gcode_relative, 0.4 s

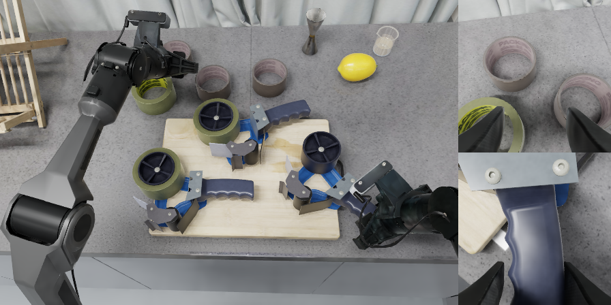R 214 -230 57, 26 23 -94, 61 -80 -2, 42. L 528 164 142, 67 -12 -73, -18 -98 -1, 48. Camera -3 -19 722, 47 7 -88, 3 -100 -7

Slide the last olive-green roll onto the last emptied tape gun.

T1 G91 G1 X0.0 Y0.0 Z0.0 A0.0 B0.0 C0.0 S24.8
T2 G91 G1 X-9.5 Y42.8 Z-5.1 A0.2 B2.6 C3.2 S37.1
